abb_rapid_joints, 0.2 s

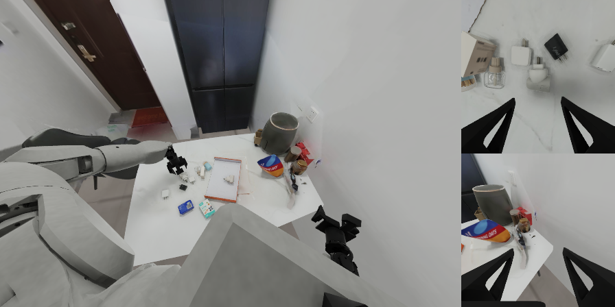R joints 31 -4 -2 127 -4 -26 -1, 444 -245 314, 94 -1 -34, 0 -100 2, 89. L joints -12 73 -28 -80 -26 -27 47, 319 599 86, -7 -15 -99, -90 44 -1, 78. Torso joints -137. Base. Head 31 55. Camera 121 80 909, 50 29 -82, 51 -86 2
T_ROB_R: MoveAbsJ [31.3,-4.2,-2.2,126.9,-4.0,-25.7,-0.7], vmax, fine, tool0;
T_ROB_R: g_MoveTo 89.2;
T_ROB_L: MoveAbsJ [-12.2,73.2,-27.5,-79.9,-25.6,-27.3,47.3], vmax, fine, tool0;
T_ROB_L: g_MoveTo 78.2;
Set_torso [-136.9];
Set_base [0.0,0.0,0.0];
Set_head [31.3,54.6];

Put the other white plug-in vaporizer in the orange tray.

T_ROB_L: MoveAbsJ [-11.8,70.7,-28.6,-78.2,-27.6,-27.4,46.9], vmax, fine, tool0;
T_ROB_L: g_MoveTo 79.2;
